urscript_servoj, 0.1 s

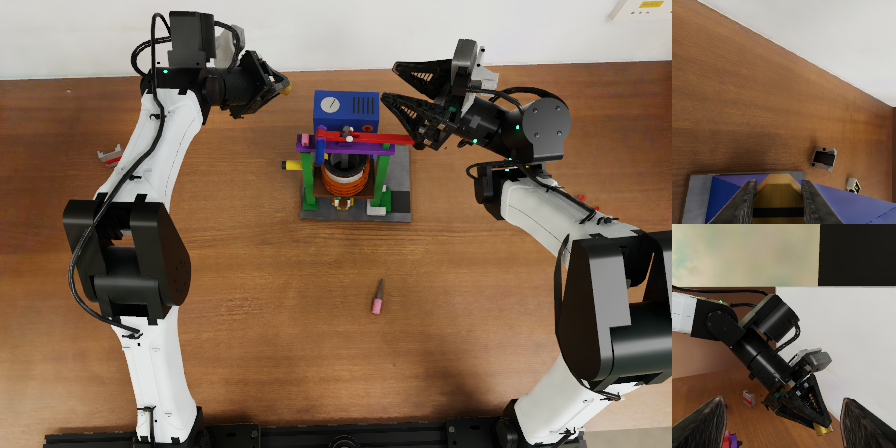R joints 3 109 65 70 -61 24, 455 -66 323, 37 91 20, 93 -37 -1, 54. L joints -4 134 119 -33 36 -37, 586 110 170, 50 -63 -59, 8 -65 76, 24. Camera 70 30 787, 37 -2 -93, -3 -100 1
servoj([0.0567, 1.8965, 1.1388, 1.2261, -1.0733, 0.4167]) # right
rq_move(119) # right
servoj([-0.0782, 2.3302, 2.0696, -0.5769, 0.6252, -0.6391]) # left
rq_move(194) # left

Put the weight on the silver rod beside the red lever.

servoj([0.0597, 1.8983, 1.1446, 1.2222, -1.0658, 0.4169]) # right
rq_move(118) # right
servoj([-0.1084, 2.2354, 2.0529, -0.5528, 0.7518, -0.7016]) # left
rq_move(255) # left
